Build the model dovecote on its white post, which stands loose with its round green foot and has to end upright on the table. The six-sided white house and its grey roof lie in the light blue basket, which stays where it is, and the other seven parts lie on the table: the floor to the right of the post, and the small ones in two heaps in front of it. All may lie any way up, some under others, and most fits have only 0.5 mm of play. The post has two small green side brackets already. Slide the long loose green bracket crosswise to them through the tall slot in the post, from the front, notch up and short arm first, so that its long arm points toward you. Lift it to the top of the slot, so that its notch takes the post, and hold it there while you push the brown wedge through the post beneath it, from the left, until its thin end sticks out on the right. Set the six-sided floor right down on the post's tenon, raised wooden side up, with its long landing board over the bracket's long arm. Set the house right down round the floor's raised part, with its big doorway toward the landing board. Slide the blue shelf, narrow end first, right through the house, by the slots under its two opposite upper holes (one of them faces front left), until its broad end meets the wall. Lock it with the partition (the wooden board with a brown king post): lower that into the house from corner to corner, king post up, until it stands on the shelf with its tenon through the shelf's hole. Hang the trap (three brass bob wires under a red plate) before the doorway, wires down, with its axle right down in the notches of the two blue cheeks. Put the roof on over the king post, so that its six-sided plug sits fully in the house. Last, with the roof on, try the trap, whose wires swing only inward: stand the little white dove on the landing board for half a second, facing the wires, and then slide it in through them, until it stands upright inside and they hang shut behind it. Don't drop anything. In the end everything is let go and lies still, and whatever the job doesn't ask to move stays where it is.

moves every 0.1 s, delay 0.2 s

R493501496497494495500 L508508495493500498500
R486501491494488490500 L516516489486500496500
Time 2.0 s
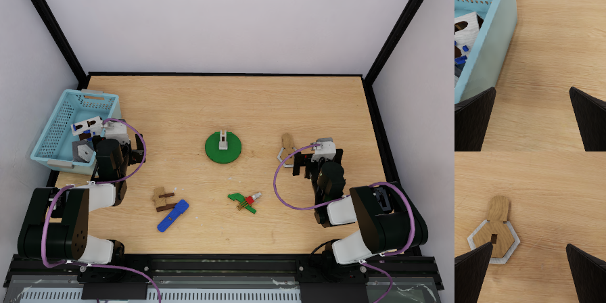C560 R569723373498522598599488505089 L417720383487535593599509510089

R480501487492482485500 L522520484479500494492
R476499486492479483500 L524515485478498493492
R475503485490477481494 L520508486478496493490
R475508485488477480494 L517508484476495494500
R476507486488477479493 L515509481474494494493
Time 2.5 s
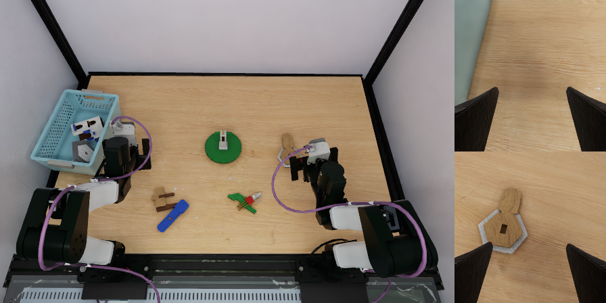C560 R565723369487528595596479520088 L424727378492554584600506506082

R476505486488477479500 L513507480473494495495
R477505485488477479500 L512507480472495496493
R478505484488477480500 L512507479471495496495
R478505483489477480495 L513506477470496495493
R478505482489477480495 L516504476470497494495
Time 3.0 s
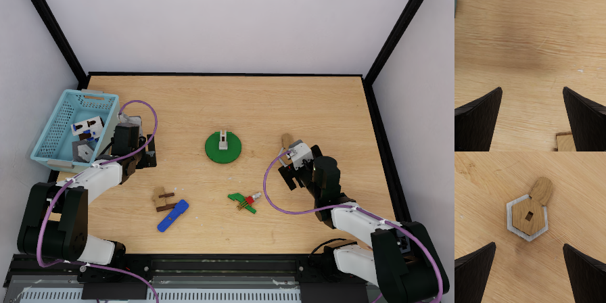C560 R557724364471545584580464547081 L429729374493575565600502509072

R478503483489477480494 L519503471470497494495
R479501483490477480500 L521503466470497494500
R480500484490477480500 L524503458470497494500
R481503482489477480500 L526503454470496494500
R482505482489478480495 L527501449471495495500
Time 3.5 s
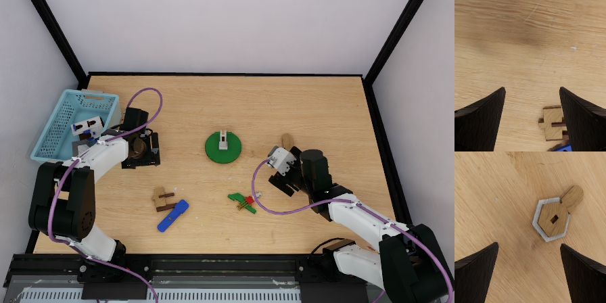C560 R549725359462562568555456571075 L435730369496592538599499512065

R483505481489479481495 L528500447471495496500
R489504485491484485500 L521498457477495497500
R490503486492484485500 L513497471485496499500
R489502487492483484500 L505495483491496500500
R485501485491480482495 L503495491495498500500
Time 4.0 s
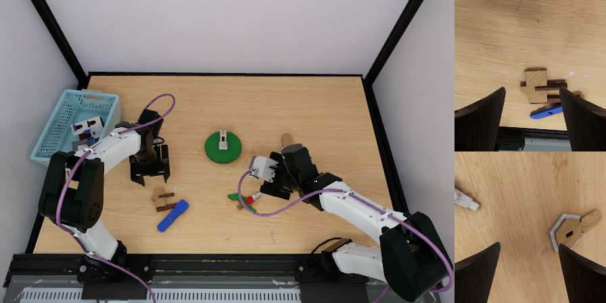C560 R541725353461578549525458587070 L444732353500600508599499516065

R483500484490479481495 L503495494496499500500
R485501483490479480500 L503495496
R487502482490479479500 L502495497
R489503482490479478500 L502496497
R490502481490479478500 L502498497
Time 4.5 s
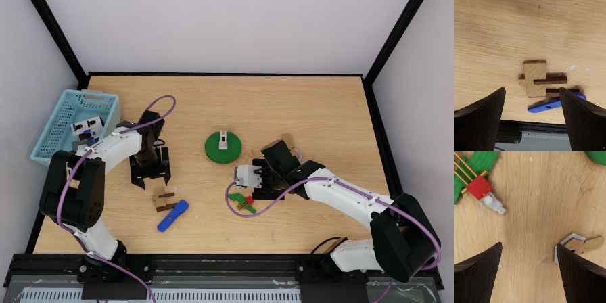C560 R533725349465588531497465594066 L444731352499600506598499518065

R491501482490479478500 L501499497
R491501481490479478500
R498500485492485483500
R500500486492486484500
R502499487493487485500
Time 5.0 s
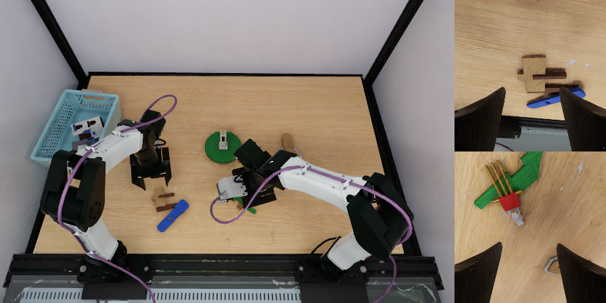C560 R525726344479597514467480592066 L444731351499600503598500518065

R498498488493486485500
R499499490495489488500
R502499490495490489500
R504498491496492489500
R502497492496491489500
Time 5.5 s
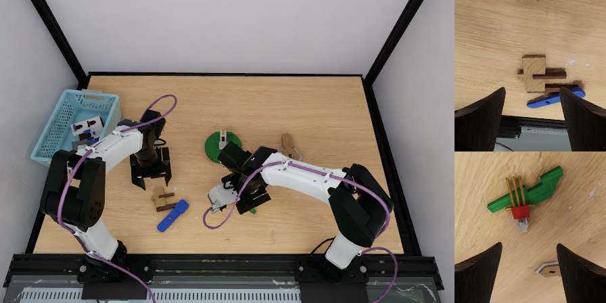C560 R522726342489599505452490587066 L444731351499600503598500518065

R499498491495490489500
R500498490495490489500
R503498492496492490500
R506497494497495492500
R508497495498497494500
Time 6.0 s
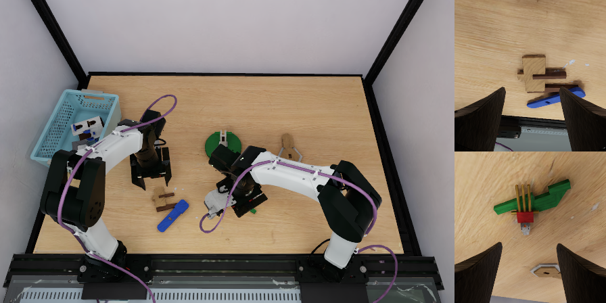C560 R519727340496600500444498583066 L444731351499600503598500518065

R508497497498498495500
R507497498498498495500
R507497498498498495500
R506497498499498496500
R505499498499499497500
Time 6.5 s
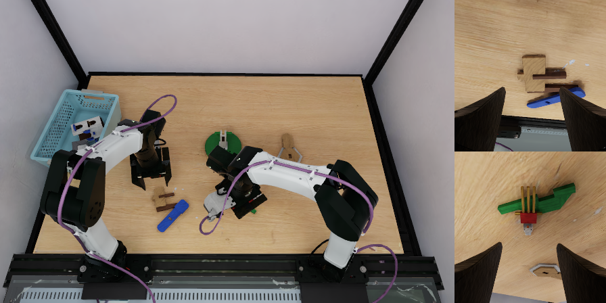C560 R519726339500600499442501581066 L444731351499600503598500518065

R504499498
R501500499
hold
hold
hold
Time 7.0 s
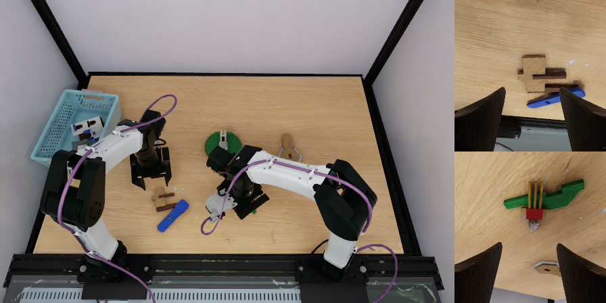C560 R521726338503600497441504580066 L444731351499600503598500518065

R498500501
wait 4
R500511503500500501476 L501507501502499500485
R501520505500501501476 L501513502502498500485
R502526506500501501483 L501517502503497501489
R504529505 L501520500502497501500
R505521504 L500517497
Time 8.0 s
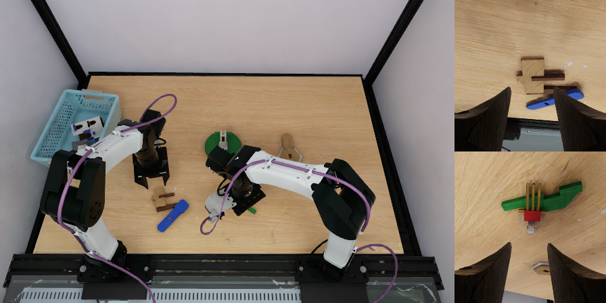C560 R520728339503600498440503580042 L445731352500600506598499519051

R505518504 L500517497
R505515503 L500517497
R506517502 L499519496
R507517501 L499519495
R506517501 L499518495
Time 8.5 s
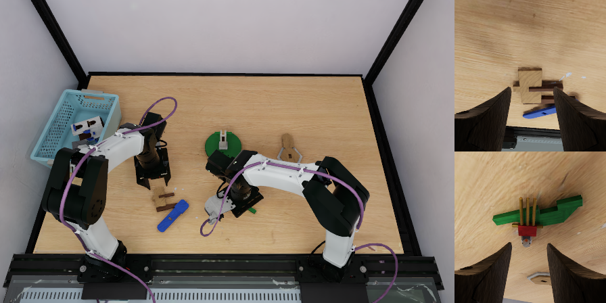C560 R520733340502600498440503580042 L445735353500600507598498520051

R507516501 L499517495
R507515501 L499517495
R507512501 L499514495
R507510501 L499511495
R507507501 L499509494
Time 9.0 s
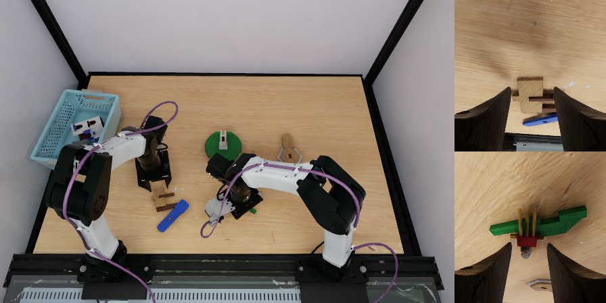C560 R520737340502600498440503580042 L445739353500600507598498520051

R508507500 L498508494
R508507500 L498508493
R509507500 L498506494
R508505500 L499504497
R504503500 L499502500
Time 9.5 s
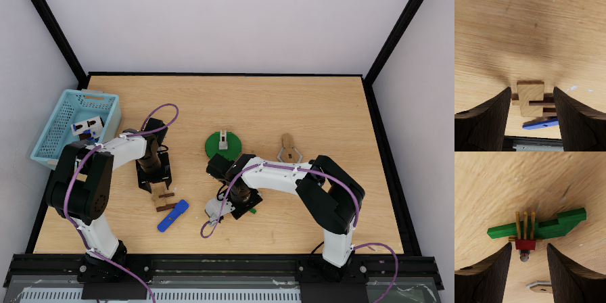C560 R520739340502600498440503580042 L445741352500600506598499520051

hold
hold
hold
hold
hold
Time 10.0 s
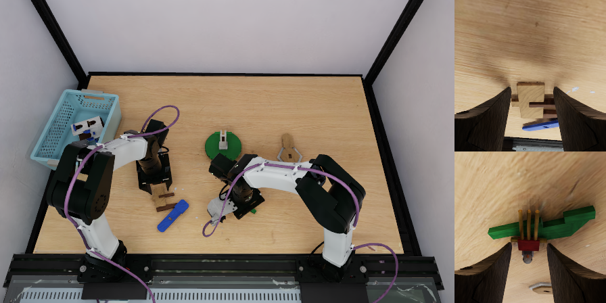C560 R521739341502600498441503581042 L445741352499600506598499521051

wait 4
R500500499499500500460 L499500499500499500460
R500500499499500500460 L499500499500499500460
R500500499499500500472 L498500499499500501461
R500500499500500500479 L498500499499500501470
R500500499500500500479 L498500498499500501470
R500500499500500500479 L498500499499500501470
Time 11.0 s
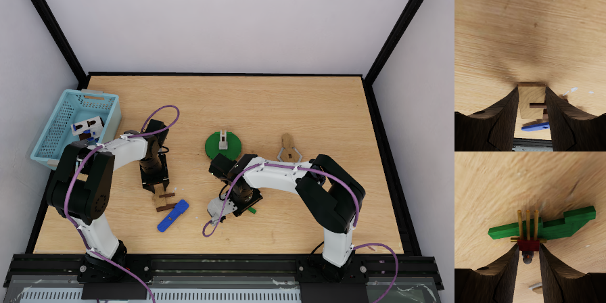C560 R521740341502600498441503581023 L445741352500600507598499521031

R499499495 L498488498
R497498490 L499477498
R496497486 L499466500
R496496484 L502456502
R497496484 L506459507504500497490
R498488487 L506469506504500496490
R499481490498502502490 L506480503503500496490
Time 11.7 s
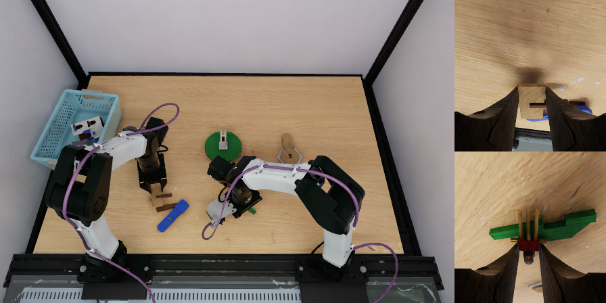C560 R521739339504600499440503580023 L444735351496600504598503521031

R499476491498502502490 L506486502502500496490
R497476494499502503490 L506487505503500496490
R494475497500502503490 L507487506503500496490
R492475499501502504490 L507488507503500496490
R492475499501502504490 L507490507503500496490
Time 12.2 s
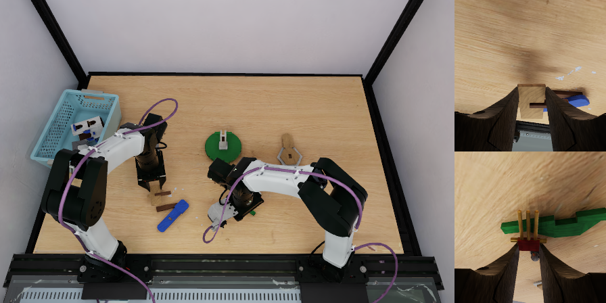C560 R522737337506600497440506580023 L443733350495600504598504521031

R493475499501502504490 L506494504502500496490
R493474499501502504490 L504498500
R492474499501502504490 L502501499
R492476499501502504490
R493480499501502504490
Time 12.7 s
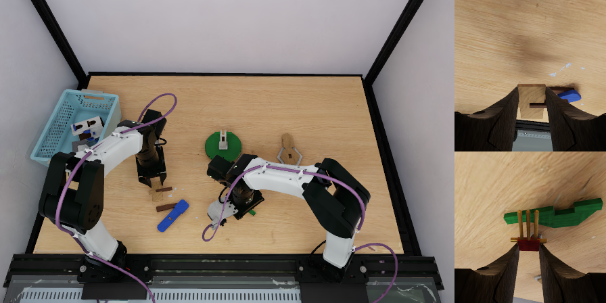C560 R522733337506600496440507580023 L445730352499600507598500521031

R493482499502502504490
R493484499502502505490
R492484499502502505490
R492484500502501505490 L499502499
R493486499502501504490 L499502499
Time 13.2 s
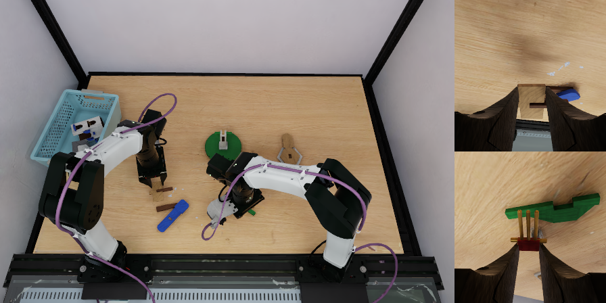C560 R522732337506600496440507580023 L445730352499600507598499521031

R493487499501501504490 L499501498
R494491500501501503490 L499501498
R497496500 L499501498
L500501498
R501502499 L500501499
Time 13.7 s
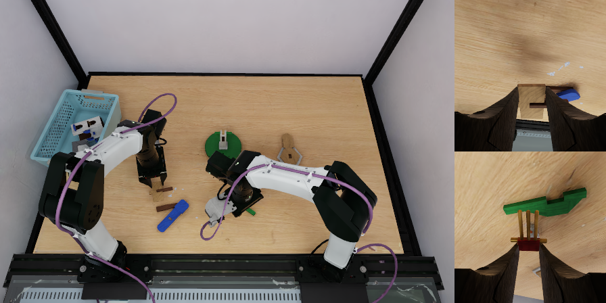C560 R520728337502600498441503580023 L445730352499600507598499521031

L500501499
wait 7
R515501497500496499490 L496506508499503500490
R530500493499492498490 L492511517499505500490
R543500490499488498490 L489515526499507500490
R534497495500489500490 L491510527501506500490
R532506500501491500490 L492507534504507499490
R529515501501492499490 L493505534505508499490
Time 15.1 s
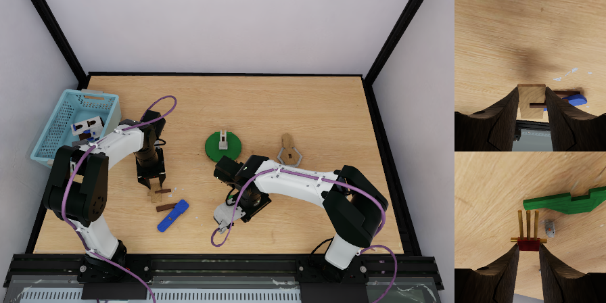C560 R529728332504600497436505576023 L442735354498600501598502518031

R532523499500492498490 L492507535505508499490
R528521501501493499490 L492509532504508499490
R516512507503494502490 L494505525504506499490
R509511509503495502490 L497504521504505499490
R506511509503496502490 L498504518504504499490
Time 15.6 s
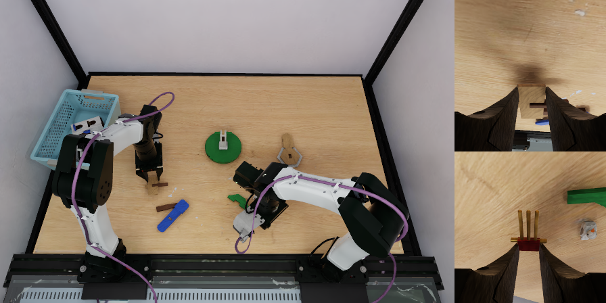C560 R539733330506600494431508572023 L440738360498600502599501513031

R507514507502497501490 L499506517504503499490
R508514505 L499506516504503499490
R507513505 L499505516504502499490
R507512505 L499505516504502499490
R507512505 L498505515503502499490
